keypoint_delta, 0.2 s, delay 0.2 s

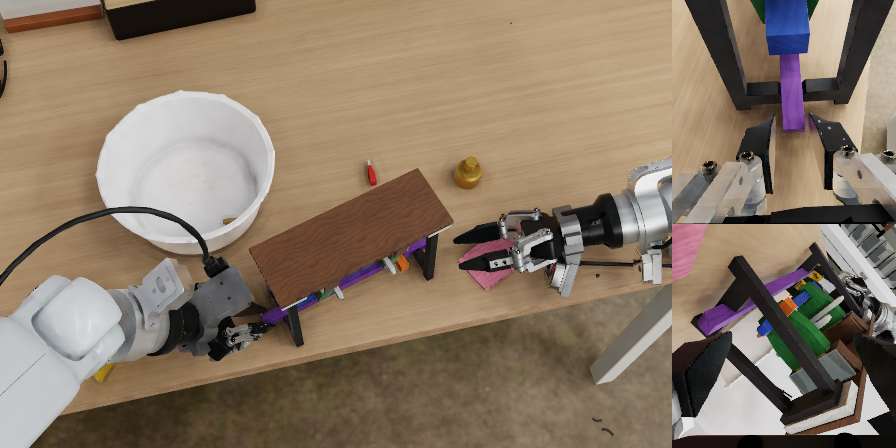R 157 940 434, -97 22 -13, -5 -66 -75, 79. L -90 985 363, 57 76 31, 48 0 -88, 24. Camera 1010, 0 89 45, 100 0 0

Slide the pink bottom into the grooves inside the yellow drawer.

R500500500500503503500497496 L488482493502499495498499503
